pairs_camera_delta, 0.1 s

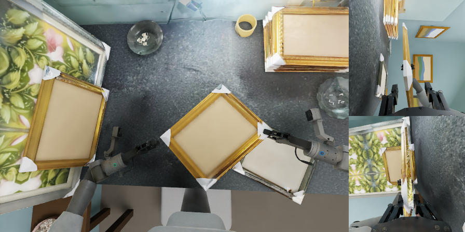R 326 59 680, -91 -32 26, 20 22 95, 19. L -76 105 745, 88 -47 -6, -19 -23 -96, 50. Camera 880, -11 -13 -99

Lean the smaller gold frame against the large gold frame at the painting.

R: position x=+0 y=-1 z=-1 rotation rx=+0.1 ry=-0.2 rz=+0.1 grip=-19 | L: position x=+8 y=-3 z=+0 rotation rx=+0.0 ry=-0.1 rz=+0.0 grip=-1
